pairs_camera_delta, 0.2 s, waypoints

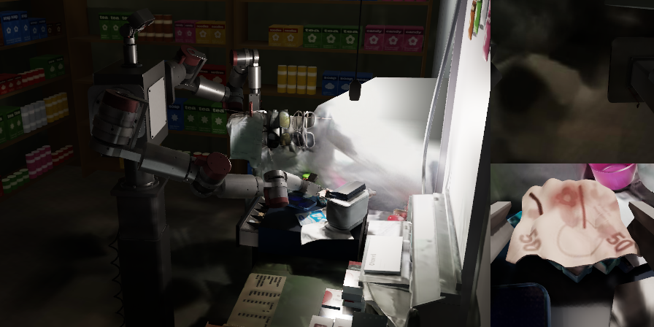R 292 110 2005, 58 20 79, 75 26 -61, 67. L 44 -106 2346, 2 95 32, -11 32 -94, 82. Camera 832, 0 -94 -34

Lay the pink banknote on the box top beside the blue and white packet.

R: position x=-15 y=-2 z=-29 rotation rx=-1.5 ry=+4.2 rz=+0.1 grip=-5 | L: position x=+0 y=+0 z=+0
